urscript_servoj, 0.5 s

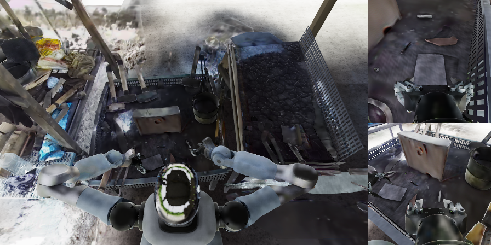R joints -148 -25 110 133 110 -33 38, 438 -77 685, 53 40 -74, 60 -80 0, 60. L joints 136 20 -66 -104 -59 7 23, 405 229 491, 23 -54 -81, -91 -41 1, 103. Camera -143 -20 1816, 56 0 -83, 1 -100 0
servoj([-2.5882, -0.4382, 1.9122, 2.3167, 1.9229, -0.5680, 0.6628]) # right
rq_move(106) # right
servoj([2.3746, 0.3544, -1.1449, -1.8082, -1.0258, 0.1206, 0.3943]) # left
rq_move(0) # left

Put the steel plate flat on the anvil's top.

servoj([-2.6168, -0.6532, 1.8350, 2.2800, 2.0028, -0.4457, 0.8667]) # right
rq_move(108) # right
